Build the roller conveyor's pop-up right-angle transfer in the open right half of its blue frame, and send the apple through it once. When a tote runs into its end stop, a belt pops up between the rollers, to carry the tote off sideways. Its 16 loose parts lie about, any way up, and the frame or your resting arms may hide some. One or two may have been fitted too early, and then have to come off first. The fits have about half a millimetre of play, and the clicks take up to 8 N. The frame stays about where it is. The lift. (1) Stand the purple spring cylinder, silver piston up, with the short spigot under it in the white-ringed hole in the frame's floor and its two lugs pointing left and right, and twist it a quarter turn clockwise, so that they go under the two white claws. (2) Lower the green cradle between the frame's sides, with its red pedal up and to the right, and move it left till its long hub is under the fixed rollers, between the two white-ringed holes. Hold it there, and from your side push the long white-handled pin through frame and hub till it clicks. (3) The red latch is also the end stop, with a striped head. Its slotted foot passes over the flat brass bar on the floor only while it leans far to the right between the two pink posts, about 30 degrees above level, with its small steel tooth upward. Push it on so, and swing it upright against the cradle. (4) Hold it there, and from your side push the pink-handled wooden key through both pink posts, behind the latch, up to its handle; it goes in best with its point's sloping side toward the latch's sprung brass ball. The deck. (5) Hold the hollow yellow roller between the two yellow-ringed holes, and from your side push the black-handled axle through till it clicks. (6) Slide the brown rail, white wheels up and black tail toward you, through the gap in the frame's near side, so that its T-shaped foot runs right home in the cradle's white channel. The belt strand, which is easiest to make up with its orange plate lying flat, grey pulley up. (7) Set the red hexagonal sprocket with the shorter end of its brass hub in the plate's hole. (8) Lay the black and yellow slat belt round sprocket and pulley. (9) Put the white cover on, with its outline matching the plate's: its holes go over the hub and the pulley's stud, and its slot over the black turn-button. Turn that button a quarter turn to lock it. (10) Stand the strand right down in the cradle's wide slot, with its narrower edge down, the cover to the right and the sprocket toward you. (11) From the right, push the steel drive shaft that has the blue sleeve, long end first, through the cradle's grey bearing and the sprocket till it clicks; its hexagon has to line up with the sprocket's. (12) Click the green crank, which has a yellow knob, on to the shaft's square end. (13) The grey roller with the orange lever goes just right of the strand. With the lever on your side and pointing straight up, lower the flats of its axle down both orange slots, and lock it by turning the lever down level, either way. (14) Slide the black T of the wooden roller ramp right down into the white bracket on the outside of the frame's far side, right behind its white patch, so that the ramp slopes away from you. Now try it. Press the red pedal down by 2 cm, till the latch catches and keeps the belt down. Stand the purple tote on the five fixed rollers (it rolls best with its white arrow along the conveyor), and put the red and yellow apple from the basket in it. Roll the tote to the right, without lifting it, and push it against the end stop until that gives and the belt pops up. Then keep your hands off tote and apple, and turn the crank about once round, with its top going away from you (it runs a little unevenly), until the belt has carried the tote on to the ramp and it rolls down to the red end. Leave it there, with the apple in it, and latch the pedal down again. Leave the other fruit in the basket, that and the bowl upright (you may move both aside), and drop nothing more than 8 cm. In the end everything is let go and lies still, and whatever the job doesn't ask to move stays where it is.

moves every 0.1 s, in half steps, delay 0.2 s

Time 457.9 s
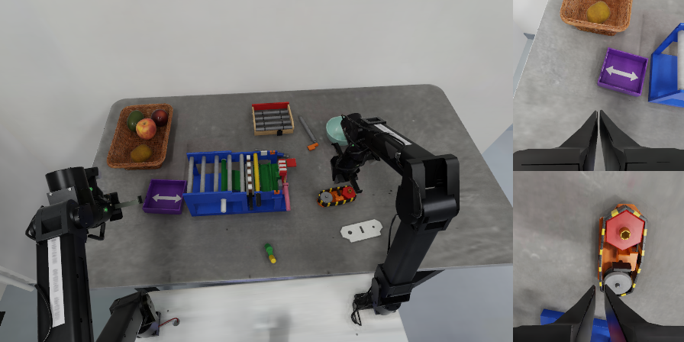C556 R559697373483598504525508404008 L413661334488583555597498524000

R519502426496502489500
R521504431498502489500
R521508431498502489500
R518510436497502491500
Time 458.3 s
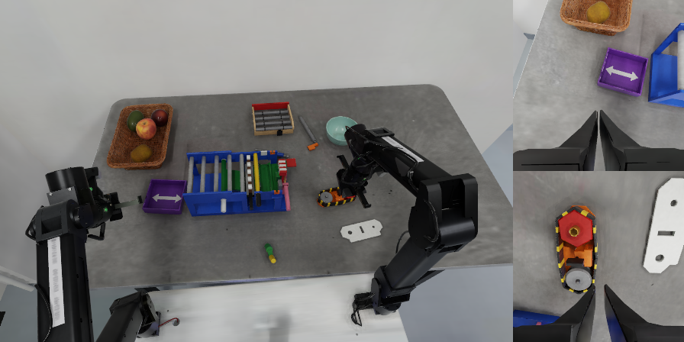C556 R563695357490599501526503404008 L413661334488583555597498524000

R511506459499502494500
R512506468499502494500
R512506470
R510506469501502496500
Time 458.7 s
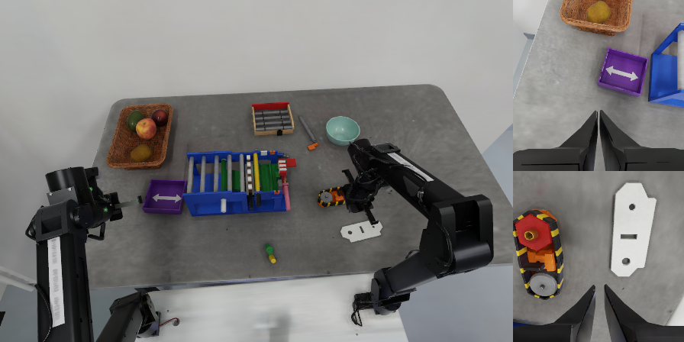C556 R566696347495600499526500404008 L413661334488583555597498524000

R509506475
R506506481501502496500
R504504487
R504502489
